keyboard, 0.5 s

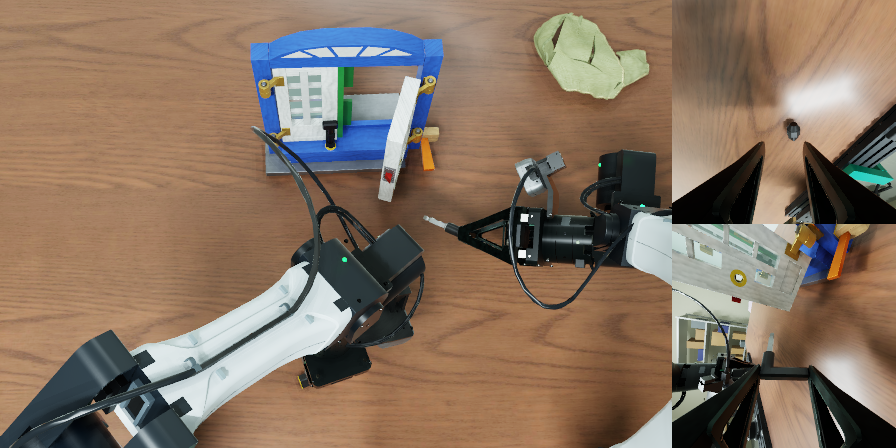R 171 815 284, -90 40 20, 44 86 25, 47. L -15 831 142, -7 100 -6, 33 -3 -94, 38. Camera 901, 0 94 34, 100 0 0

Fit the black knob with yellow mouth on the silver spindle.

R> d2 r5 w13 i16 q5 l3 x44 L> a13 f3 s21 k4 q3 j10
